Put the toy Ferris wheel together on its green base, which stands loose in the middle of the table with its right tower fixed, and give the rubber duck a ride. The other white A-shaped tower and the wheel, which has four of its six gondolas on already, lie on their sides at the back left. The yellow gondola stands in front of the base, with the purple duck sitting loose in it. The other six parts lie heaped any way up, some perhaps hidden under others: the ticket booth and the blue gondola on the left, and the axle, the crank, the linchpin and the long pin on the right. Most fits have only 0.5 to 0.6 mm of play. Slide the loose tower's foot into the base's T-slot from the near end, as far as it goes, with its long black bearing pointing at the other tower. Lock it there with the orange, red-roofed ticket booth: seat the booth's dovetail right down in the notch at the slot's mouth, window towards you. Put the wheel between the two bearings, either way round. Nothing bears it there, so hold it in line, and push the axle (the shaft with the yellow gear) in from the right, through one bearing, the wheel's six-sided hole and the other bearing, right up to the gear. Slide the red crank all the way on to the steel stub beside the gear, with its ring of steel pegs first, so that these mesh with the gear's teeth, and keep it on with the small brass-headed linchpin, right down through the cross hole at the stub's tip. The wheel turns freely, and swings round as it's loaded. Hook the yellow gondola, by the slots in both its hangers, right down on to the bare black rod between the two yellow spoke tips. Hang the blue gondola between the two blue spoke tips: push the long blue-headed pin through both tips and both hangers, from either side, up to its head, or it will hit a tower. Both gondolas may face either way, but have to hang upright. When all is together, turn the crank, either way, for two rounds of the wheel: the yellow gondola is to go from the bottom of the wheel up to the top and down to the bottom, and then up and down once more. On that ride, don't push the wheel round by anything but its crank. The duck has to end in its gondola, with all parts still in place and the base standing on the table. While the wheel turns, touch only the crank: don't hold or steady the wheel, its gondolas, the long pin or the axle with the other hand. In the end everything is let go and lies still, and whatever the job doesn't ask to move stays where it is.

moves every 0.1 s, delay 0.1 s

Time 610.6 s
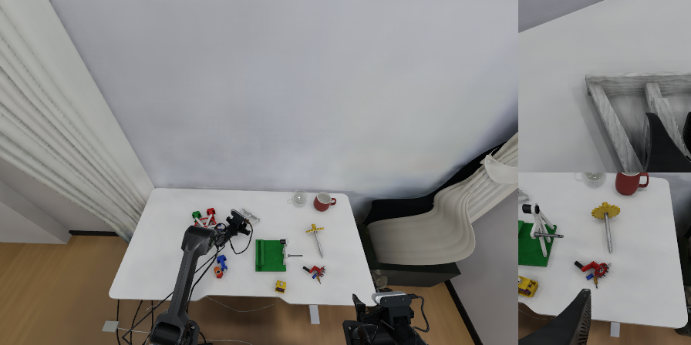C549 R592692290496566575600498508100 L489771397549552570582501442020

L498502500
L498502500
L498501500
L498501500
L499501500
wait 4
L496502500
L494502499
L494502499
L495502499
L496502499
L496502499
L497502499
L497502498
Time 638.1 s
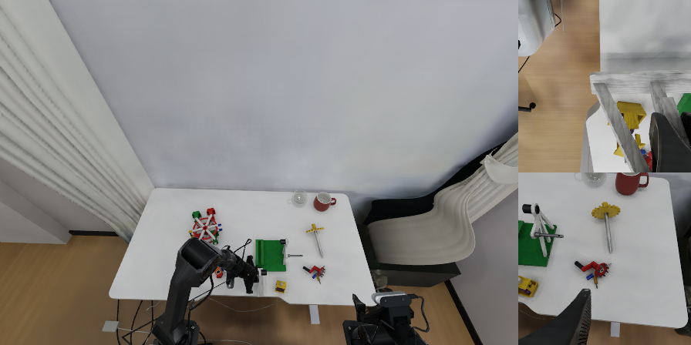C549 R592692290495566575600498508100 L506759319547588498499502600011

L499501502
L499501502
L499501501
L499501501
L499501501
L499501501
L499501501
hold
L499503503
L499504504500500502490
L499505505
L499505505500500503490
L498504503500500503490
L498503503
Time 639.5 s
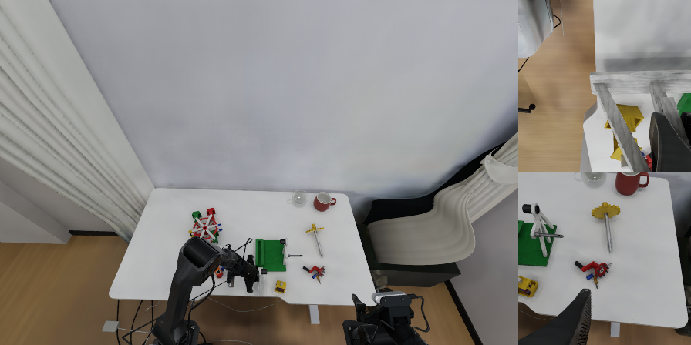C549 R592692290495566575600498508100 L506760320546589498499502600011

L499503502
L499502502
L499502502
L499502501
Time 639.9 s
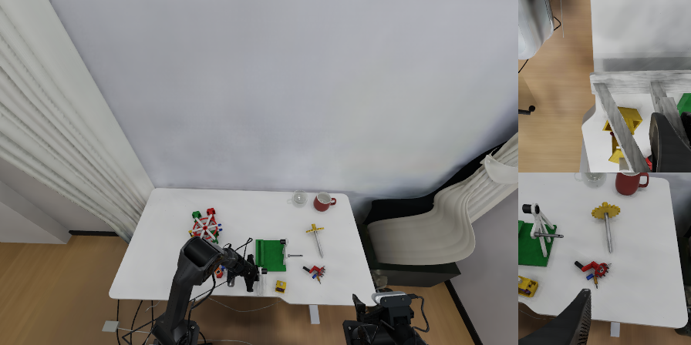C549 R592692290495566575600498508100 L506761320545589498499503600011

L498502501
L498501501
L498501501
L498501501
L498501501
L499501501
L499501501
L498501501
L498501501
L498501501
L498501501
L498501501
L499501501
L499501501
L499501501
L498501501
L498501501
L498501501
L498501501
L499501501
L498501501
L498501501
L499501501
L498501501
L498501501
L499501501
L498501501
L498501501
L499501501
L499501501
L498501501
L498501501
L499501501
L498501501
L498501501
L499501501
L498502501500501502490
L498502502500501503490
L498502501
L498502501
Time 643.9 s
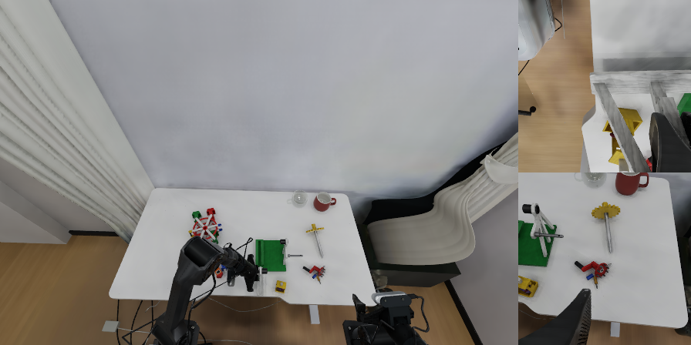C549 R592692290495566575600498508100 L506761320544590497500503600011

L498502501
hold
hold
hold
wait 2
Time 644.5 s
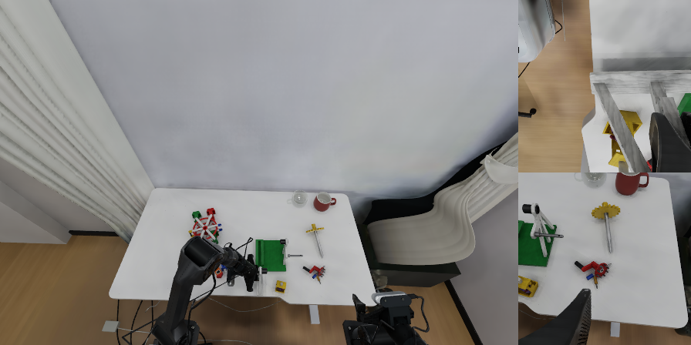C549 R592692290495566575600498508100 L505761321543590497500503600011

hold
hold
hold
hold
